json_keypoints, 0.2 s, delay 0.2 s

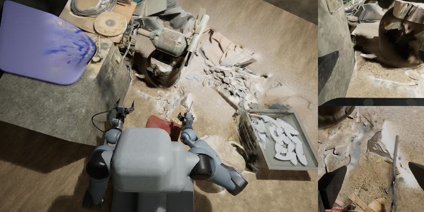R 361 -247 189, 71 -7 -70, -13 -99 -4, 85. L 414 208 361, 95 -15 -27, -16 -99 0, 101. Camera 40 -45 1421, 30 1 -96, 2 -100 -1
{"right": {"points": [276.5, -239.4, 273.5, 368.3, -195.1, 191.1, 354.2, -299.5, 186.7]}, "left": {"points": [299.8, 226.4, 393.8, 404.4, 148.3, 361.2, 423.2, 268.3, 360.6]}}

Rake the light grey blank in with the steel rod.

{"right": {"points": [262.9, -249.2, 215.4, 352.1, -213.4, 126.6, 329.2, -315.4, 124.1]}}
